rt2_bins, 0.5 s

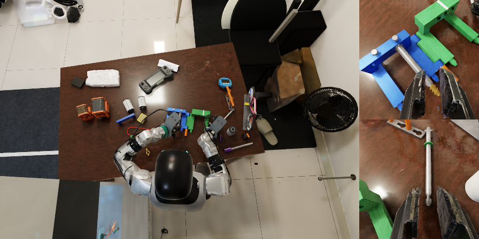R 316 -210 27, 65 -53 -54, -69 -72 -11, 19. L 294 9 83, 46 -62 -63, -80 -60 0, 20. Camera 1 -12 1078, 31 2 -95, 1 -100 -1

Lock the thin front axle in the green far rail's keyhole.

0 132 124 119 128 129 128 190 128 128 128 128 128 128 188
